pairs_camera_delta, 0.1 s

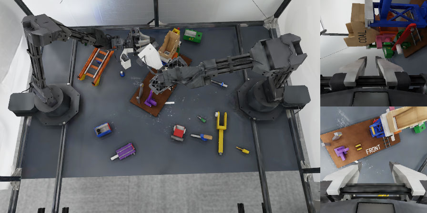R 33 -120 839, 2 -17 98, 72 -68 -14, 61. L -34 -298 973, 99 -8 9, -5 34 94, 19. Camera 968, -1 -30 -95

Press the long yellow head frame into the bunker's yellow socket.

R: position x=+27 y=+34 z=+13 rotation rx=-6.5 ry=-0.5 rz=+3.4 grip=+1 | L: position x=-6 y=-24 z=-9 rotation rx=-3.3 ry=-5.1 rz=-5.2 grip=-1
